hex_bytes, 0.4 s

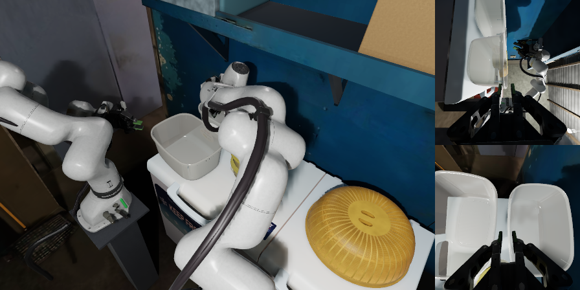R -4 795 1028, -26 89 36, 65 -11 75, 28. L -374 851 1004, 98 3 -21, 3 -100 -1, 26. Camera 1014, 0 70 71, 100 0 0

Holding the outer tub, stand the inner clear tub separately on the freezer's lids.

800800800800800800B2280380580F7EC800804B73
